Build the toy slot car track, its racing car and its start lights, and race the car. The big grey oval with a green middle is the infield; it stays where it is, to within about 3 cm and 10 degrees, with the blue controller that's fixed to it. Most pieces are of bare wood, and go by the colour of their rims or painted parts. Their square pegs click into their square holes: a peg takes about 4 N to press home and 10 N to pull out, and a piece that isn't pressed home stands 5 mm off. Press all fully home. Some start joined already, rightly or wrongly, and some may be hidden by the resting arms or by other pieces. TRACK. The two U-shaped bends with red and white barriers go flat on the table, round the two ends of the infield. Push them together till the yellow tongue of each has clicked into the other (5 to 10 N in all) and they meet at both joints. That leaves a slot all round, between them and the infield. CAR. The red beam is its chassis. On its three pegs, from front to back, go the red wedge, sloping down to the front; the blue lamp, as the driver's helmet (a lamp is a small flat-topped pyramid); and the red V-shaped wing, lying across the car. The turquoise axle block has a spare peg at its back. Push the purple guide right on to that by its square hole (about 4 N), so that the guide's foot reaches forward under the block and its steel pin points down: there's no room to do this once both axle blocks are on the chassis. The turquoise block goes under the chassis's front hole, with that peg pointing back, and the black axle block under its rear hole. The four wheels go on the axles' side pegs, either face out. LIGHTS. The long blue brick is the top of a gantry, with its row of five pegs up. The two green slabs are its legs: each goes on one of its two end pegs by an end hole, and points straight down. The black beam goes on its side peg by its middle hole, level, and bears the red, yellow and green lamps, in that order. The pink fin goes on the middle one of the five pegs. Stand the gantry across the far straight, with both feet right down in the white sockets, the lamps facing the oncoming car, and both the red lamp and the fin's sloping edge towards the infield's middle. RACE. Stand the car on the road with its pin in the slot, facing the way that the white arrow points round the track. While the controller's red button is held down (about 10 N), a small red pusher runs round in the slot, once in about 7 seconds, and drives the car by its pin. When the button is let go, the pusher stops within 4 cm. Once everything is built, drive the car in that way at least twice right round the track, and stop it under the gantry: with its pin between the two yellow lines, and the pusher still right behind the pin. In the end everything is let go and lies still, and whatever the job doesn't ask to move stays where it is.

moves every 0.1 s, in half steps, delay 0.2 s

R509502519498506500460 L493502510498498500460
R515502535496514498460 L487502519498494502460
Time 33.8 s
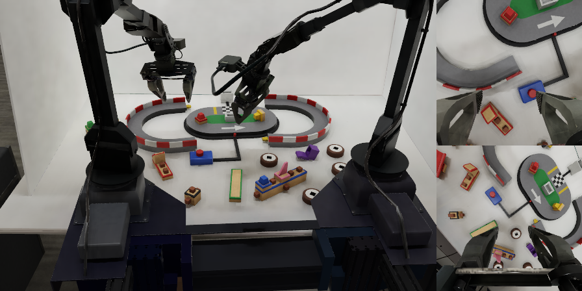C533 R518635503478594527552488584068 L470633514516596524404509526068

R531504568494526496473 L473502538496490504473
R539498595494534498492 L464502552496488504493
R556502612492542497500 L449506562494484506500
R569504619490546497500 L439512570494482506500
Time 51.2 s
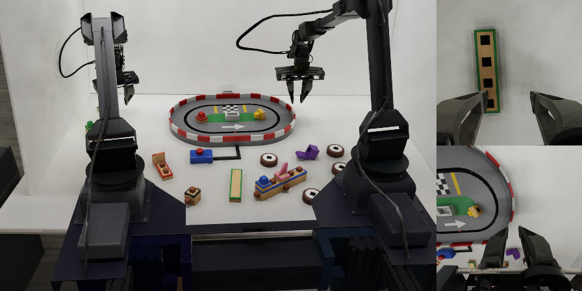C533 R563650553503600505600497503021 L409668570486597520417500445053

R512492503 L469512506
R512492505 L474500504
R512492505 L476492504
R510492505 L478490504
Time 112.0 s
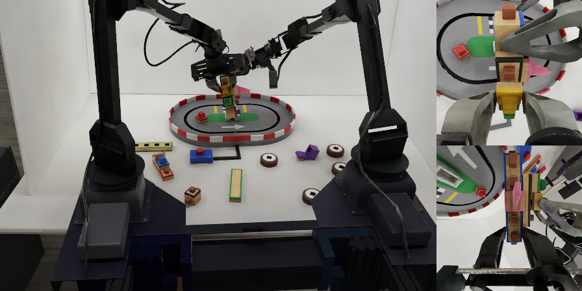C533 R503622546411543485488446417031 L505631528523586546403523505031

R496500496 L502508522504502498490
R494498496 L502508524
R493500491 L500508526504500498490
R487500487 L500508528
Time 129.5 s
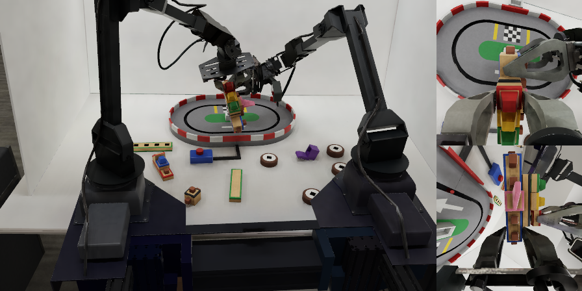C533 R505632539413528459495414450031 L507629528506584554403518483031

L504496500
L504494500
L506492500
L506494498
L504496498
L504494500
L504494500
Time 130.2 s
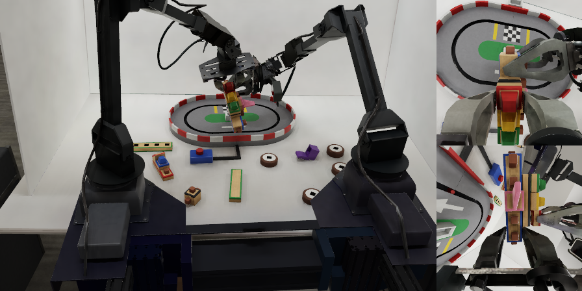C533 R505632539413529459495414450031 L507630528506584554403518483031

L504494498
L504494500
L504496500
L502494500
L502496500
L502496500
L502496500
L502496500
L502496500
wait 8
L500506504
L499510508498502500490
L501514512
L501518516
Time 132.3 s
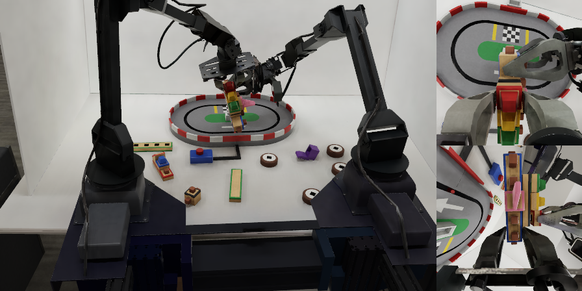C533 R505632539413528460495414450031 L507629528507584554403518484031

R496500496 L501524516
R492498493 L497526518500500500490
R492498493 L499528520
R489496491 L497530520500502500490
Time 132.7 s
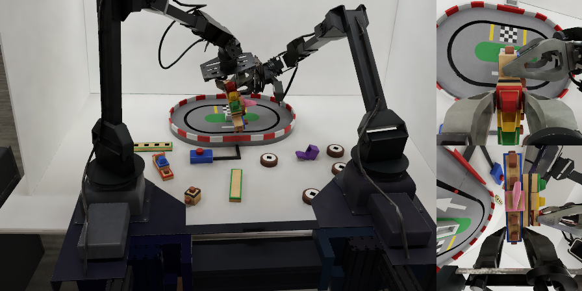C533 R506633540413529461494414450031 L509630529508584554403519486031

R487494489 L491526515
R485494489 L489522511
R485494485498494502490 L489520511
R483494485498494502490 L489518509
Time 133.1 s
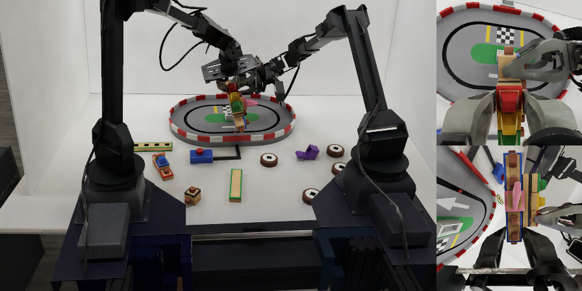C533 R507633541412529462493414449031 L510632531510583555403519488031

R483494485498494502490 L489518509
R483494485498494502490 L487518509
R483494483498494502490 L487518509
R483494485498494502490 L487518509
R483492485498494502490 L487518509
R483494485498494502490 L489518509
R483494487498494502490 L487518509
R483494483498494502490 L487518509
R492496493498498500490 L494508506500498500490
R500500502500500500490 L500500500500500500490
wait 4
L500500502500500500526
L498500502500500500526
L498502500500500500521
R506498504 L494506498
R509498511 L494508496
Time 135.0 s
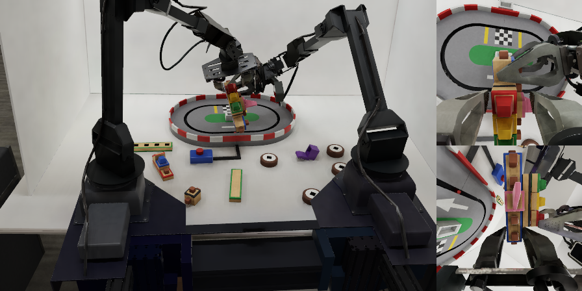C533 R506633540413530460494414449031 L510631532511582555403520489055

R509498511 L496508496
R509500509 L496506496
R506500506 L493492487
R502500504 L494476477
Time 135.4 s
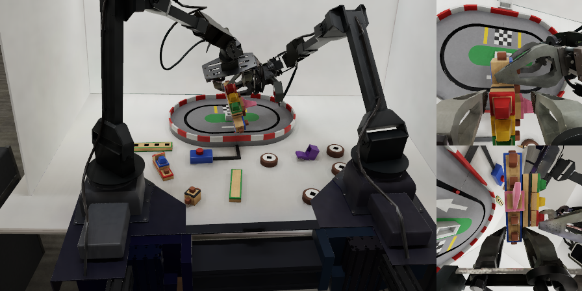C533 R506633540413530461494414449031 L510631531511583555403520489055

L492458469
L495450462
L493448457
L492452451496498500500
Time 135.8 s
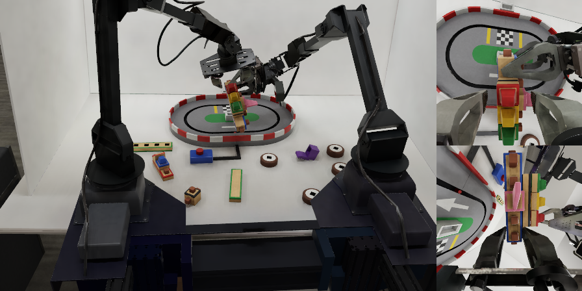C533 R507633541413530461493414449031 L509625528510583556403520488055

L483466425484490495500
L475482400475484492500
R480492497510500505490 L471504380465480489500
R460488493519498509490 L472518368461480487500
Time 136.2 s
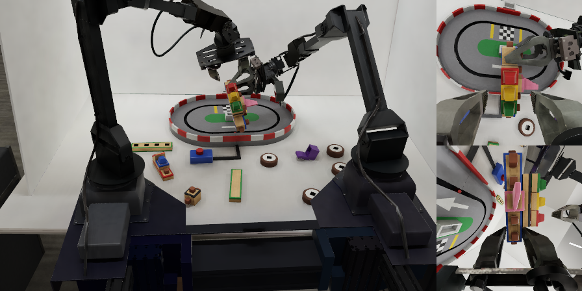C533 R507633541413530461493414449031 L507617518511585552404522484055

R431478483533498516490 L475528374461484489500
R406470473545498521490 L478534384461488489500
R394462464551498522490 L483534404467490492500
R391456460553498522490 L488532419470492494500
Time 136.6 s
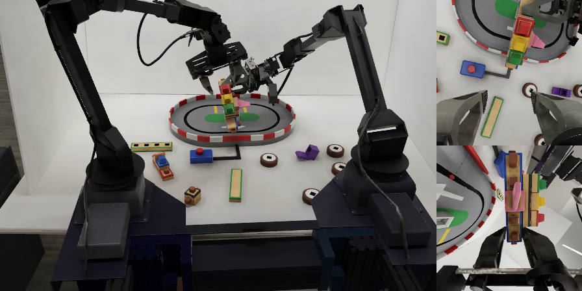C533 R500632541410528466499421438031 L502617496514593535408525470055

R395458456555500520490 L492528439478496496500
R399458455557500518490 L493524453482498499500
R401464449557502516490 L498518474488500501500
R402468443559502514490 L499516486492500501500
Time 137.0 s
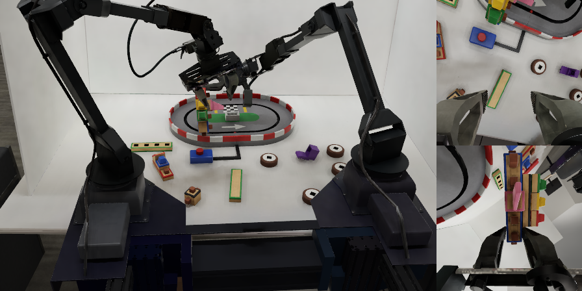C533 R481628535407526474508445417031 L500620484518596522411525463055

R410480439558502508490 L499514492
R414486436558502504490 L498514496
R438502445546500501490 L500514496
R459516459534500500490 L500512496
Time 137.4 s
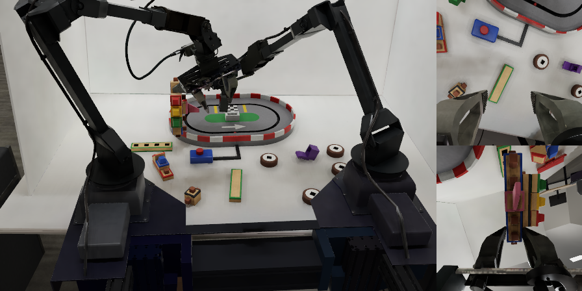C533 R465626526405527485509478403031 L500621481518596520411525462055

R484522477518500499490 L500512498
R499528492508500499490 L498508498
R502524494 L500506498
R503520492
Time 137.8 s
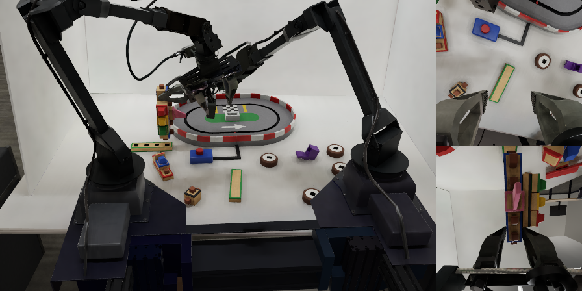C533 R457628520404528490509495401031 L500622481517597519411524461055

R502510494
R503508492
R503510492
R503508492
R504508496
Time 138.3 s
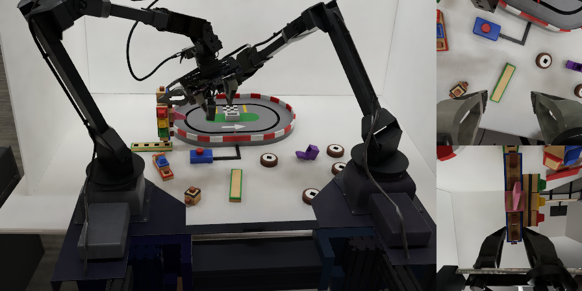C533 R457630520405528491509496400031 L500622481517597518411523461055

R502504494
hold
hold
hold
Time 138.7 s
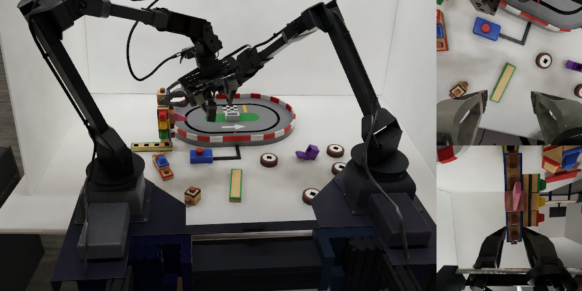C533 R458631519405529490509496400031 L500622481517597518411523461055

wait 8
R502502504
R504506506502500502490
R502506506
R502508506
R502508506
R502506506
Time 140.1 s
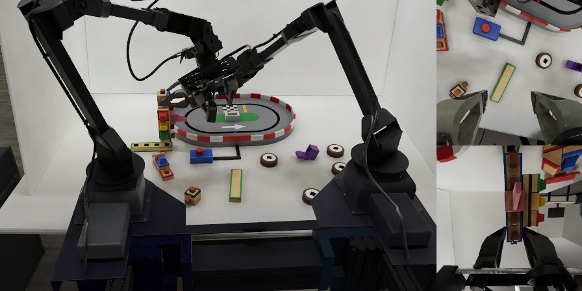C533 R458631519405528489510498401031 L500622481517597518411523461055

R500504506
R502506504
R502506506
R502504506
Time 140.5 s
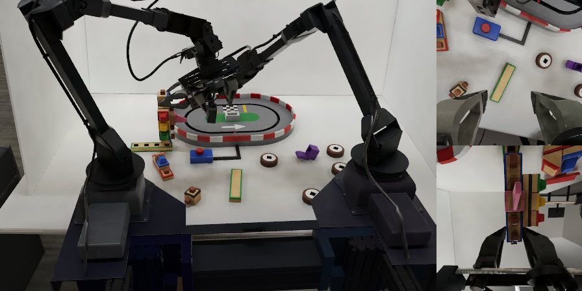C533 R458632519405528490510498401031 L500622481517597518411523461055

R502502504
R500498504
hold
hold
hold
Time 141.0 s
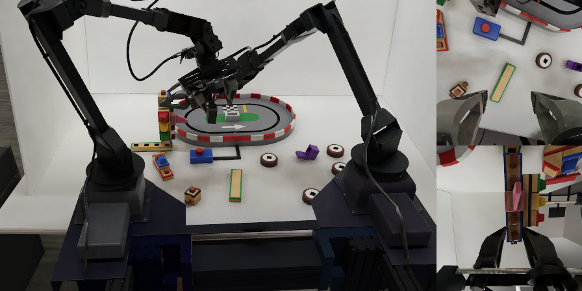C533 R458632519405528490510497401031 L500622481517597518411523461055

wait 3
R498500500
R498502502
R500504504
hold
R500502502
hold
hold
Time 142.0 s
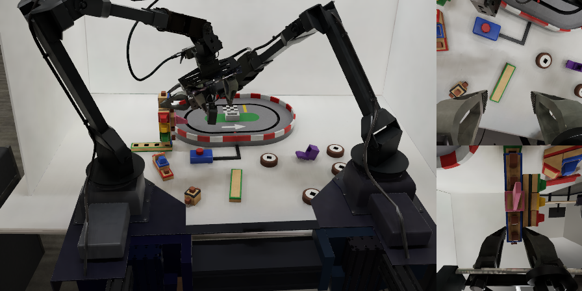C533 R458633520405528490510497401031 L500622481517597518411523461055

R500500500
R500502500
hold
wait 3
R500506500
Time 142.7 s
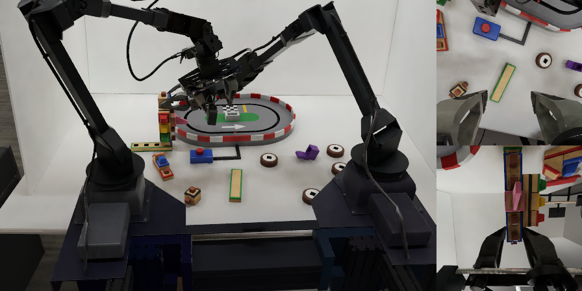C533 R458634520405528490510498401031 L500622481517597518411523461055

R498510498
R498512498
R500516500500502498490
R500520500
R504522500500502494490
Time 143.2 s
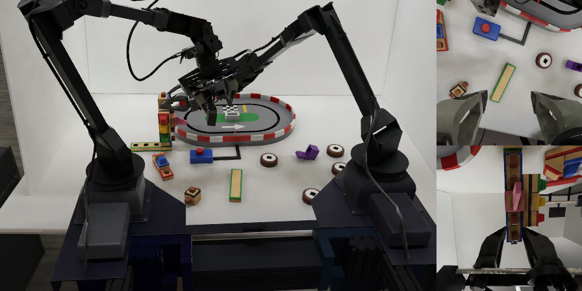C533 R458634520404528490510498400031 L500622481517597518411523461055

R504524500498500494490
R506528498499500492490
R506528496498500494490
R506524496498500494490
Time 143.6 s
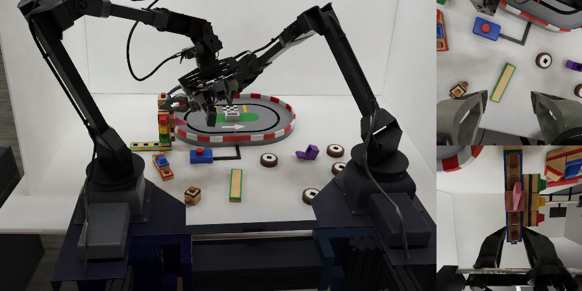C533 R458635520404528491509498400031 L500622481517597518411523461055

R506522496498500494490
R506520498
R506522496498502494490
R506522496
R506520498
R506520496
R506520496
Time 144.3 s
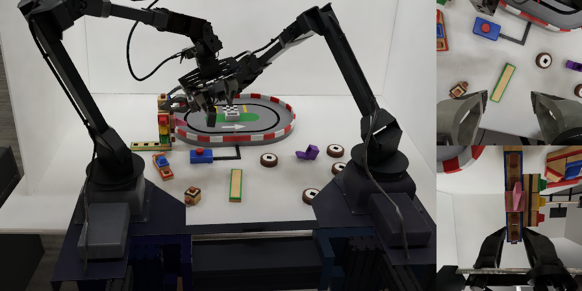C533 R458635520404528491509498400031 L500622481517597518411523461055

R502492498500500498490
R500462500
R510432501504498496490
R520406503508496497490
R544392503521490493490
R566396503529486488490
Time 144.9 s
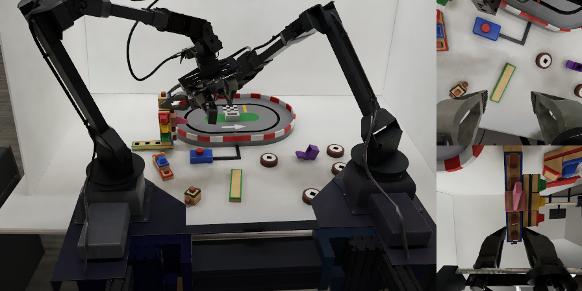C533 R458632520405531490510498400031 L500622481517597518411523461055

R586414500533482482490
R596428499536482481490
R605446496536482477490 L505518508504504506500
R607460494534482474490 L513538515507508513500
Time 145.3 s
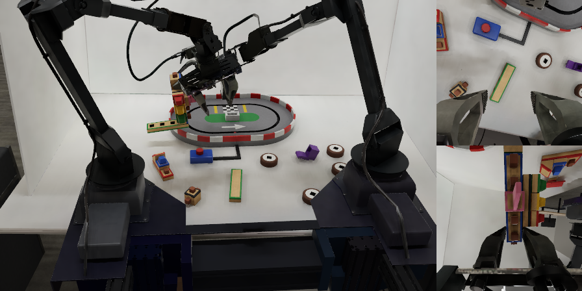C533 R472617522410542487521515403031 L500622481517597518411523461055

R611474494534484472490 L526576522512518523500
R613484494534486472490 L534602525516526527500
R613492494532488470490 L543622515516536529500
R611500492530488470490 L542634501514542527500
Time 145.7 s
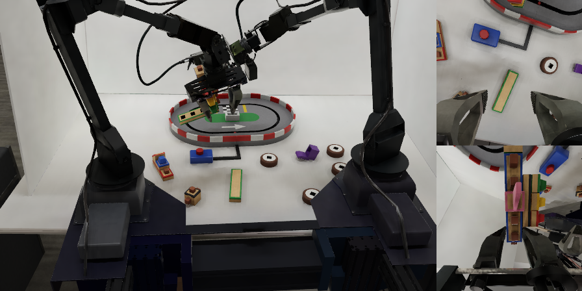C533 R491613521420559489534530411031 L503634485507597523406514470055

R609506492530488470490 L535632483508544523500
R609516494528490470490 L530626472505542518500
R597520495526492472490 L518606475501532512500
R583526494520494475490 L510590479499526508500
